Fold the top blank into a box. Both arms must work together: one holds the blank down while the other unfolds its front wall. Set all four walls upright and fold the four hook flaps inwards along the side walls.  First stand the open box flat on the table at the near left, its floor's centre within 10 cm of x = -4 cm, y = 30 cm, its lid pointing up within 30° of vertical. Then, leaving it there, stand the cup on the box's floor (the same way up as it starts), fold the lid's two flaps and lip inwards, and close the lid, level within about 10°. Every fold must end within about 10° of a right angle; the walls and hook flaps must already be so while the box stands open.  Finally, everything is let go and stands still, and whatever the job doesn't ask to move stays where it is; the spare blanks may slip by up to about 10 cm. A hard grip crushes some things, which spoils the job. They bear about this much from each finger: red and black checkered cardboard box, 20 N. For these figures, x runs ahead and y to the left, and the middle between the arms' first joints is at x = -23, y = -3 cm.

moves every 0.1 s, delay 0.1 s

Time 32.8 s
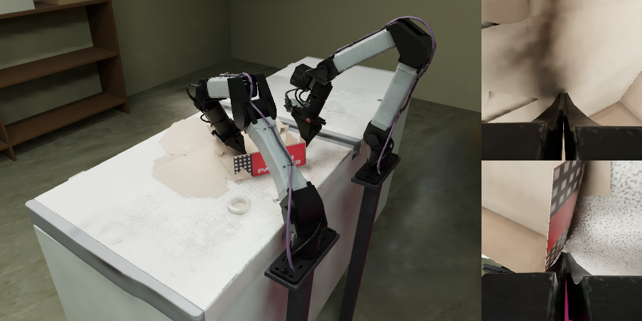C532 R548655524461590483578542547000 L502666528543588521579452539000

R492501503497503502500 L498504499
R494502503498502502500 L498504499
R494502504498502502500 L498504499
R495502503 L498504499
R496502503 L498504499
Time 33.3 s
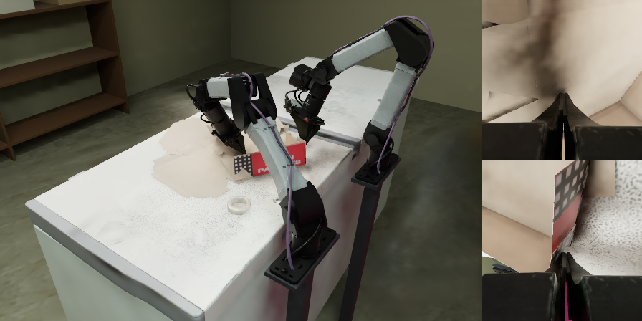C532 R547655524459589481579545542000 L502666528543588521579452539000

R497501501 L498504499
L498503499
L498504499
L498504499
L498504499
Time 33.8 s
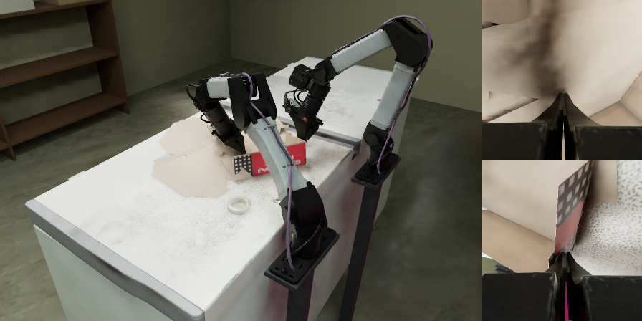C532 R546655525458589481578546542000 L502666528543588521579452539000

L498504499
L498504499
L498504499
L498504499
L498504499
L498504499
R511499519500500500514 L498504499
R521497538499500500506 L498504499
R514496555498501502511 L498504499
R504495556496498504505 L498504499
R494496552494496506519 L498504499
R491495551493497507513 L498503499
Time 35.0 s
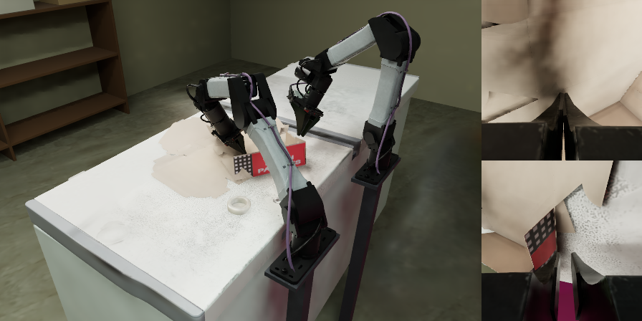C532 R548655546454587484580549534015 L502666528543588521579452539000

R494505540493497506512 L498504499
R497516529494497505505 L498504499
R501524509494496503500 L498504499
R501525500496496502500 L498504499
R498520498499497502500 L498504499
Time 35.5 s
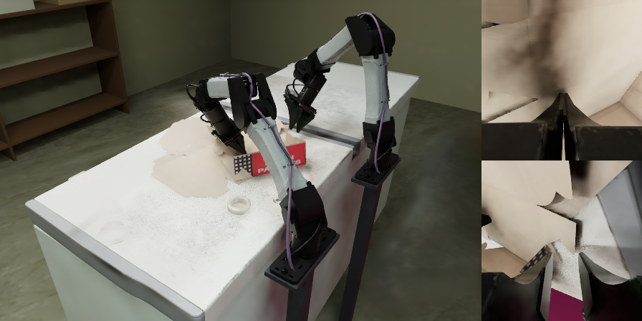C532 R546660562449583479578555529029 L502666528543588521579452539000

R498518497500497502500 L498504499
R501515494 L498504499
R502511492 L498504499
R503508492 L498504499
R503506491498498500500 L498504499
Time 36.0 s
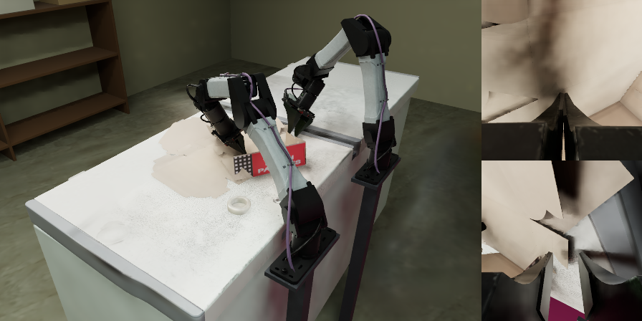C532 R545664563448583480577556530029 L502666528543588521579452539000

R503506491498498500500 L498504499
R503506490497498500500 L498504499
R503505492498498499500 L498504499
R503505494 L498503499
R504505495 L498504499
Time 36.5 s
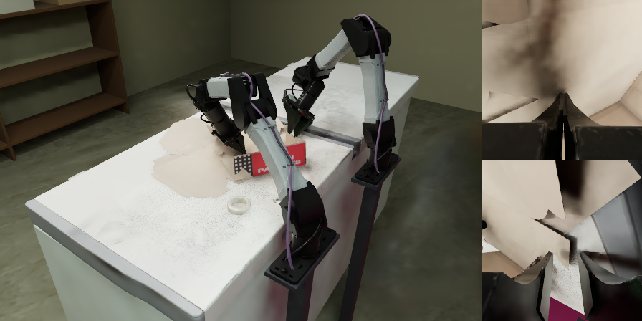C532 R544665563446582479576558531029 L502666528543588521579452539000

R504505496 L498504499
R504505497 L498504499
R504505498 L498504499
R505504499 L498503499
R505504498 L498504499
R504504498 L498504499
R504504498 L498503499
R504504498 L498504499
R504504498 L498504499
R504504498 L498504499
R504504498 L498504499
R504504498 L498504499
R504502498 L498504499
R504500498 L498504499
R501500496 L498504499
R498500495 L498504499
R495500494 L498504499
R492500492 L498504499
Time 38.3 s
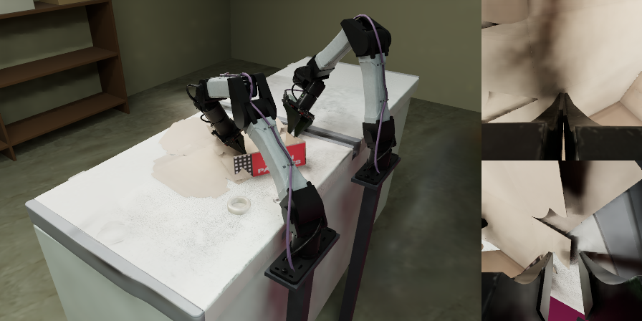C532 R544665562446581478575559531029 L502666528543588521579452539000

R490500492500499498500 L498504499
R489500493 L498504499
R491500496 L498504499
R493499499 L498504499
R494490500 L498504499
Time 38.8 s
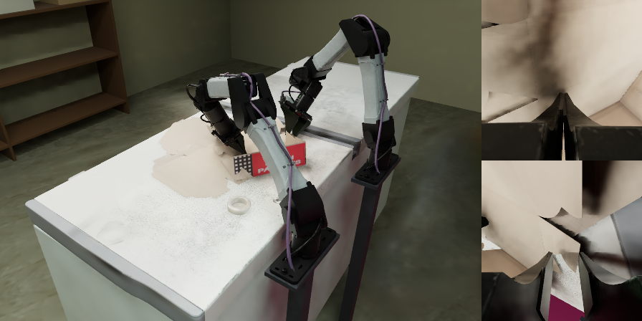C532 R542665559447581476575558531029 L502666528543588521579452539000

R495481501 L498504499
R488473498 L498504499
R481465495 L498504499
R473461494 L498504499
R466457496502502504500 L498504499
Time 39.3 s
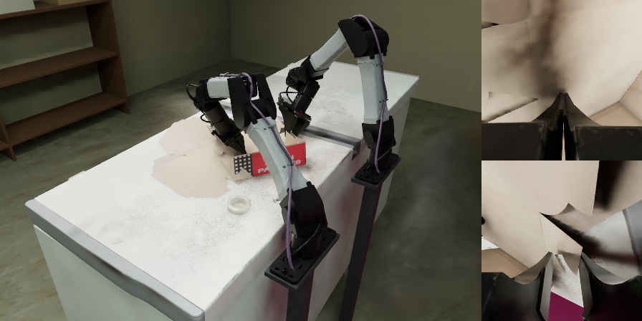C532 R541664557452584474577554532029 L502666528543588521579452539000

R467459500503504505500 L498504499
R470463501503504506500 L498504499
R478467503502505506500 L498504499
R482469506503504506500 L498504499
R484469509504504507500 L498504499
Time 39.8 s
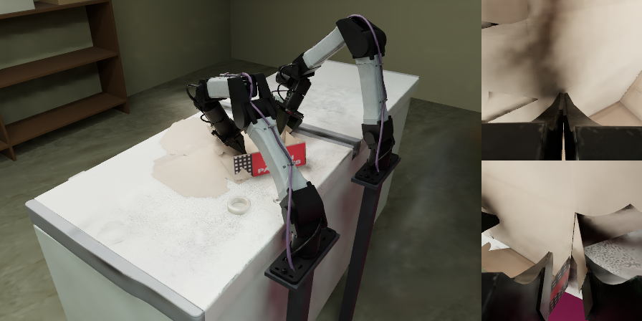C532 R534661553454584473578553532029 L502666528543588521579452539000

R485469510504503507500 L498504499
R485469509504503507500 L498504499
R485469509504503507500 L498504499
R487473507504502507500 L498504499
R491482503502501505500 L498504499
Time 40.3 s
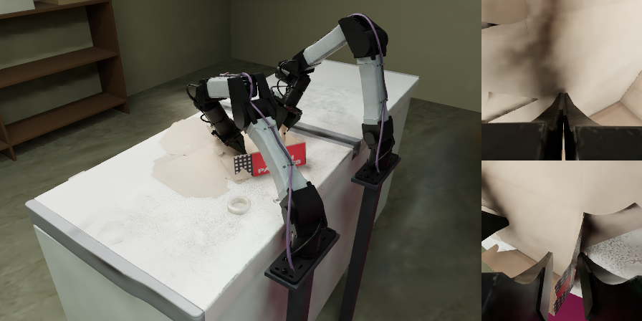C532 R532656555451584477578554532029 L502666528543588521579452539000

R496493499 L498504499
R499500497 L498504499
R500501498 L498503499
R500501498 L498503499
L498504499
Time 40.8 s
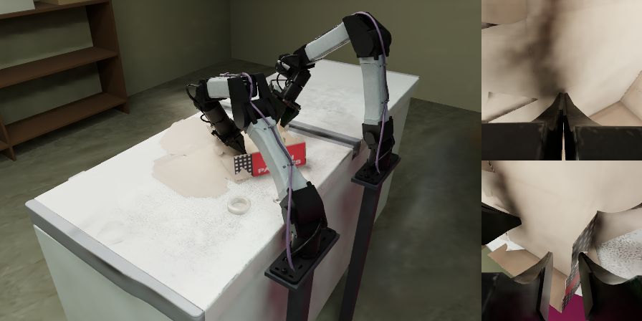C532 R530653556448583478576556532029 L502666528543588521579452539000

R500502500 L498504499
R500502500 L498503499
R501502500 L498504499
R501502500 L498503499
R500502500 L498504499
R501502500 L498503499
R509489500 L498504499
R517475500 L498504499
R518471487501499494489 L498503499
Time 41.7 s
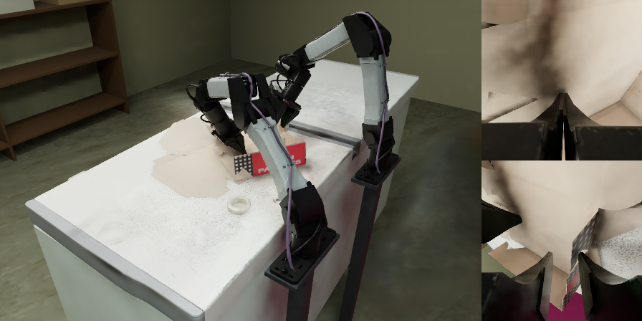C532 R531652555449582476577556531029 L502666528543588521579452539000

R516468476503499491489 L498503499
R511477458505498484481 L498503499
R508489445505498477487 L498504499
R508504440506500475487 L498503499
R512515443507504475500 L498503499
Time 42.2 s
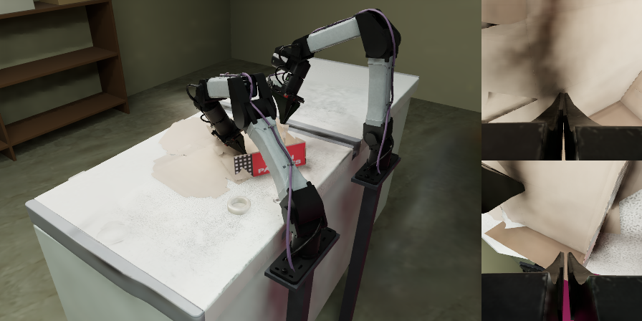C532 R532643540461589475580546538002 L502666528543588521579452539000

R516523448509507478500 L498503499
R516527451510508479500 L498503499
R514519465509508485500 L498503499
R511510479509508491500 L498503499
R511503489508508496500 L498503499
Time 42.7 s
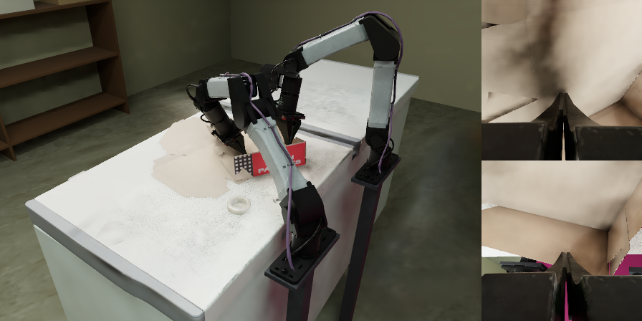C532 R535650514485596478587523543000 L502666528543588521579452539000

R512499492507507499500 L498503499
R509500496506505499500 L498492497
R507502501505504499500 L497482495499501501500
R498504511514489506500 L491473483500504499514
R491504517524474512500 L484464475503505497508
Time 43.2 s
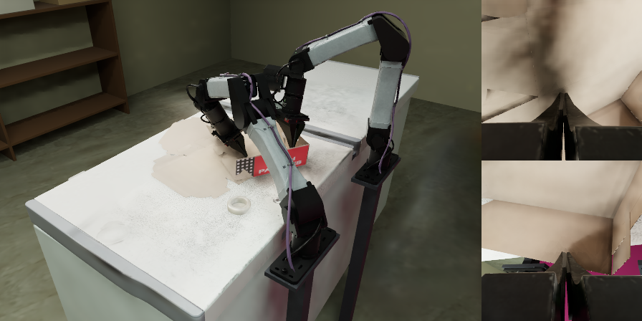C532 R537649510485597482590521539000 L503666527544588518579452539001

R484503522532461519500 L472461465507504495521
R479502527537455523500 L460460457509501493514
R476501532540453525500 L459468459511499494517
R472500534541451527500 L460478466511500498508
R467501533541452527500 L475487483512501501505
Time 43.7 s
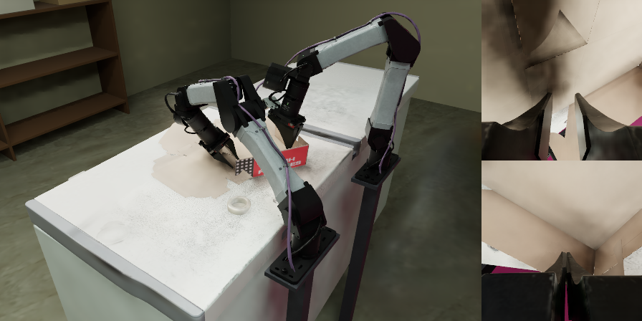C532 R534650513470595500555518581000 L493664510555583514574445539027

R464501532540453528500 L484496497511502504500
R462505528538457527500 L491498505510502505500
R460506525535461527500 L490504508509502507500
R457508522533463527500 L489503508509501507500
R455509520531464528500 L489503508508500507500
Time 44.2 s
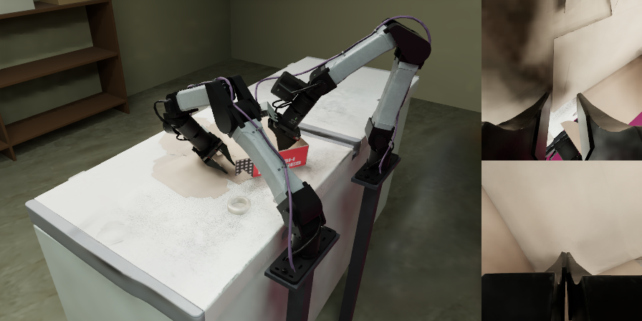C532 R528658519446584507500492600000 L490665505558580517571441537029

R461508516525472524500 L489503509507500507500
R468506513519479520500 L489503509507500507500
R478501512513488516500 L489502509507500507500
R491505511509494511500 L489502509507500507500
R498506509506498507500 L489502509507500506500
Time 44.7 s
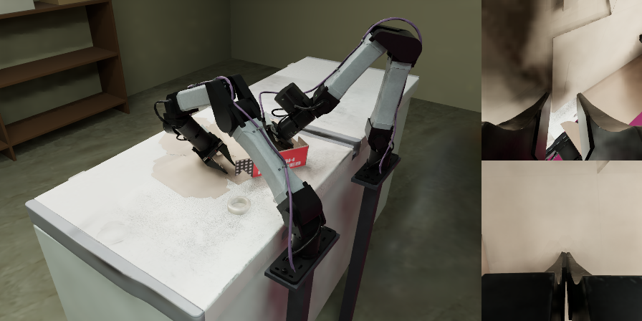C532 R519663522428569503474468591000 L490665505558580517572440537029

R501506509505500504500 L489502509506500506500
R502506508504501502500 L489502509506501507500
R503507508503502501500 L489502509506500506500
R503507508503502500500 L489502509506500506500
R504507508503502500500 L489502509507501507500
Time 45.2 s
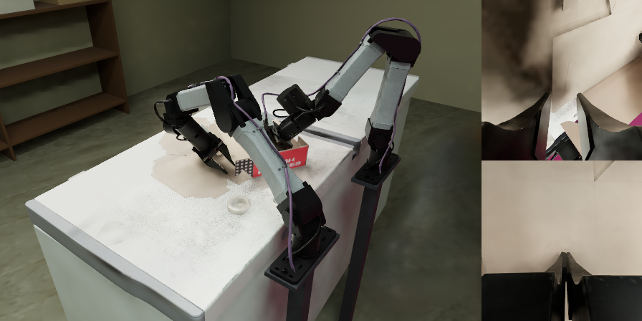C532 R518663522425566503473465590000 L490665505558580517572440537029

R505507507502502499500 L489502509506501506500
R505506506502502499500 L489502508506500506500
R506506505501502498500 L489502509507500507500
R506506504501502497500 L489502509506500507500
R506506504501502497500 L489502509506501506500
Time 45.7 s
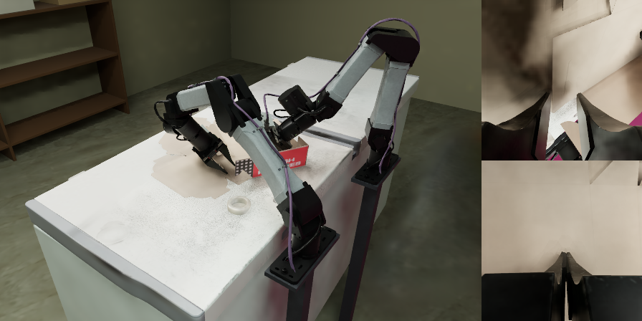C532 R517663523423563504474463589000 L490665505558580517572440536029

R506506503501502496500 L489502509506500506500
R506506503501502496500 L489502509506500506500
R506506503501502497500 L489502509506501506500
R506506503501502497500 L489502509506500506500
R505505503501502497500 L489502509506500506500
R505505502500502497500 L489502509506500507500
R505504502 L489502509506501507500
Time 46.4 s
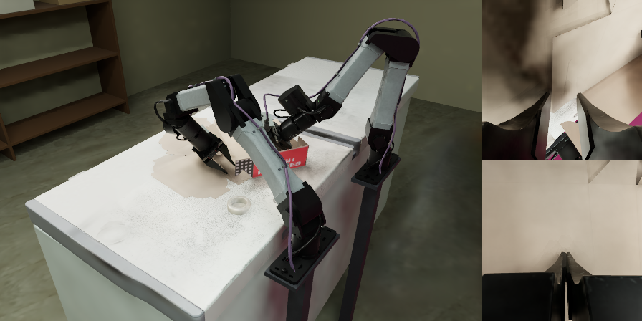C532 R517663523423563504474462589000 L490665505558580517572440536029

R505504502 L489502509506500506500
R504504501 L489502509506500506500
R504504501 L489502509506501506500
R504504501 L489502509506501506500
R504504500 L489502509506500506500
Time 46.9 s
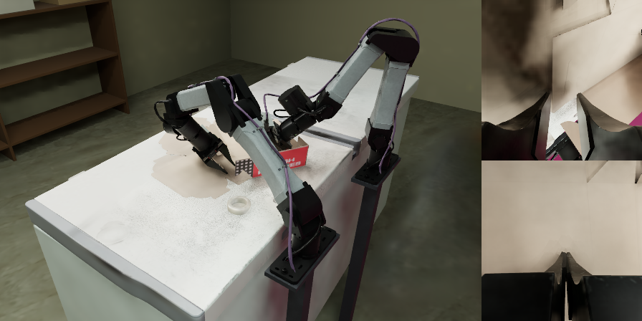C532 R517663523423563505475462589000 L490665505558580517572440537029

R504504500 L489502509506500507500
R504504500 L489502509506500507500
R504504500 L489502509506501506500
R504504500 L489502509506500506500
R504504500 L494501504503500503500
R504504500 L500499500500500500500
R504504500 L504499502
R504504500 L508500504
R504504500 L508499504
R504504500 L507499505
R504504500 L507489506504501505500
R504504499 L507480508508503508500
R504504499 L515472512508502508500
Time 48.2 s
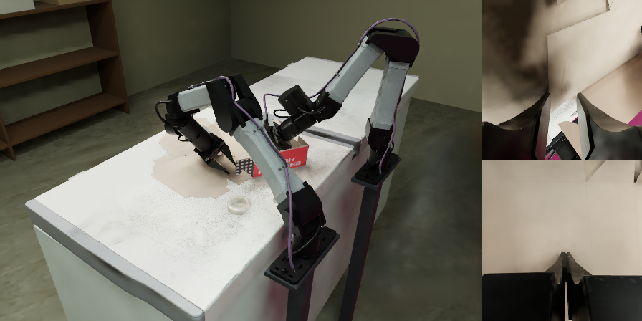C532 R517663524423563506475462589000 L492665505558580517571440537029

R503504499 L522465516507502507500
R503504498 L528462519507500504500
R503504497 L533459522507498500500
R503504495498498498500 L535458524508496498500
R502504492498497498500 L535457526510495496500
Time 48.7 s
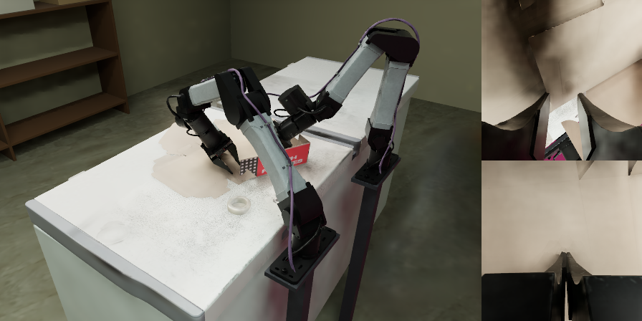C532 R518663526423563510478460589000 L495665504550586510580449533031

R501504490497496498500 L531458525511495495500
R501504488496495499500 L524459525512495495500
R501504488496495499500 L509463519512495498500
R501504488496495499500 L500464515512494500500
R501504488496495499500 L496465514512494500500
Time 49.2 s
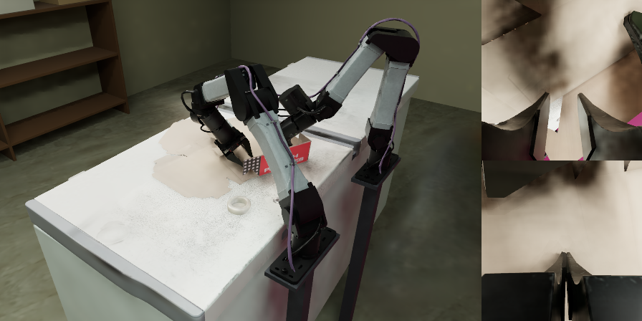C532 R518663527424564511479459589000 L506663508555583509578446532031

R501504488496495499500 L496465513511494501500
R501504488496495499500 L495467513511495501500
R501504488496495499500 L496473511509496502500
R501504488496495499500 L497482509507498502500
R501504488496495499500 L497491506505499502500
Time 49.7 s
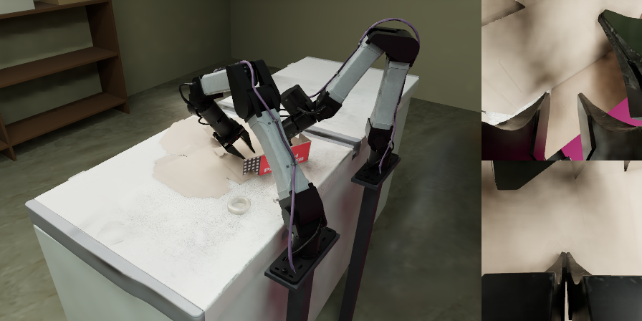C532 R518663527424564511479459589000 L505655510555582517575443533031

R501504488496495499500 L497498504503500502500
R501504488496495499500 L498501502
R501504488496495499500 L498501501
R501504488496495499500
R501504488496495499500
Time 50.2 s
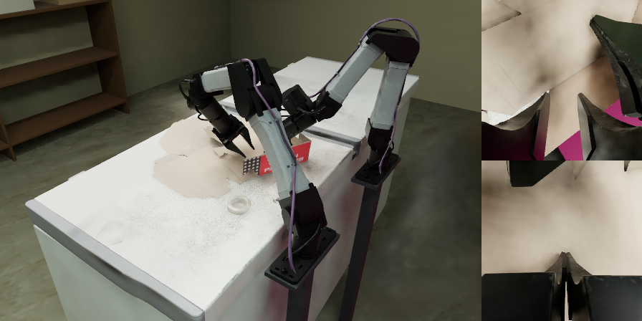C532 R518663527424564511479459589000 L505654512554582521576443531031

R501504488496495499500 L503500500
R501504488496495499500 L506500501
R501504488496495499500 L506500501
R501504488496495499500 L505501499
R501504488496495499500 L505503499
R501504488496495499500 L505504498
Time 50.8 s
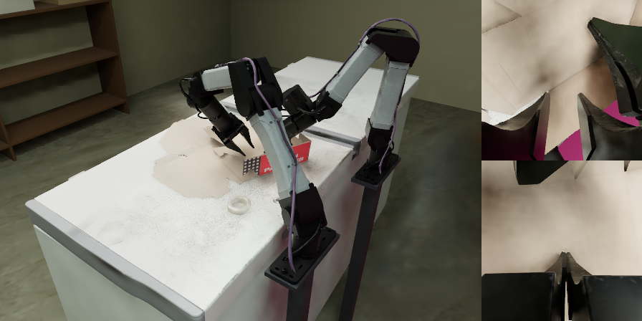C532 R518663527424564511479459589000 L505653512553582522576443531031

R501504488496495499500 L505503498
R501504488496495499500 L505503498
R501504488496495499500 L505503498
R501504488496495499500 L504502499
R501504488496495499500 L502501499
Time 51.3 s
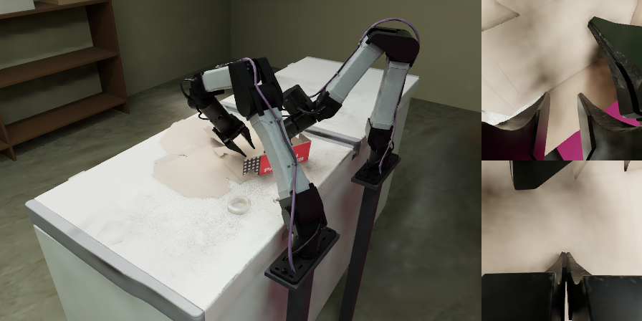C532 R518663527424564511479459589000 L505654512553582521576443531031

R501504488496495499500
R501504488496495499500
R501504488496495499500
R501504488496495499500
R501504488496495499500 L489502500496498508500
R501504488496495499500 L479503501492495515500
R501504488496495499500 L470504502490493522500
R501504488496495499500 L465503504489491526500
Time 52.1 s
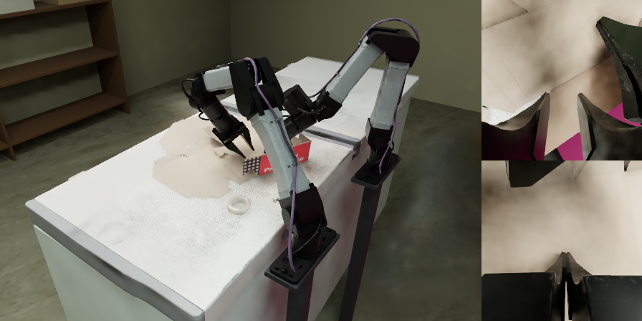C532 R518663527424564511479459589000 L504654512547586518579449535031

R501504488496495499500 L465509502489492524500
R501504488496495499500 L465513501490493523500
R501504488496495499500 L467520501492495518500
R501504488496495499500 L469527500493497514500
R501504488496495499500 L477525501495498510500
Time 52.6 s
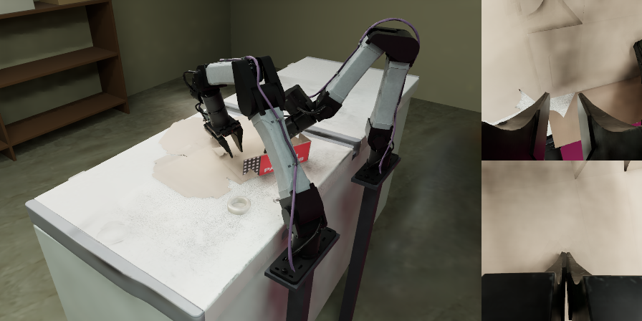C532 R518663527424564511479459589000 L493655511522597512585475545031

R501504488496495499500 L482523502496499506500
R501504488496495499500 L487527502496499504500
R501504488496495499500 L490532501496499502500
R501504488496495499500 L491534501496499502500
R501504488496495499500 L493535499495499501500
